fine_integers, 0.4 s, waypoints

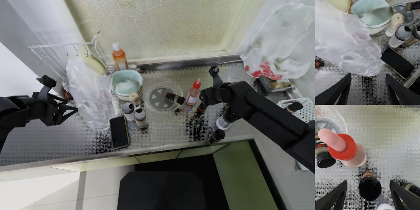R 561 -198 119, 48 18 -86, 34 -94 0, 70. L 461 341 201, 53 -37 -77, -57 -82 0, 55. Base. Camera 218 25 639, 49 0 -87, 0 -100 0
56123,-19843,11856,-28954,-5135,-8029,6969,46098,34112,20124,26453,-8232,9620,5549,0,0,0

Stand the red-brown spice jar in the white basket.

55985,-20190,8885,-29084,-5079,-7841,2940,46116,34117,20131,26445,-8223,9641,5576,0,0,3
